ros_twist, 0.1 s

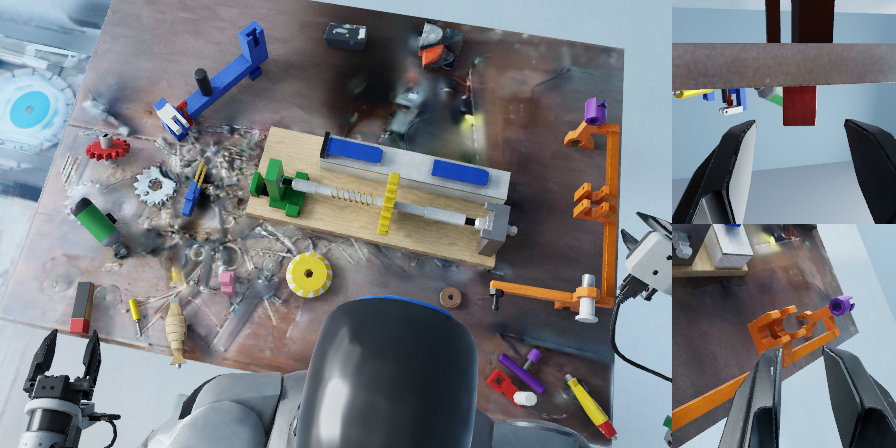R 287 -266 157, 72 46 -52, 69 -37 62, 23. L 47 403 25, 94 17 -30, -17 98 0, 49. Camera -1 41 859, 31 6 -95, 19 -98 0

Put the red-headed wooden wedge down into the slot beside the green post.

right_twist: {linear: {x: 0.000, y: 0.000, z: 0.000}, angular: {x: 0.00, y: 0.00, z: 0.00}}
right_gripper: {position: 0.023}
left_twist: {linear: {x: 0.010, y: -0.002, z: -0.015}, angular: {x: 0.00, y: 0.00, z: 0.00}}
left_gripper: {position: 0.050}
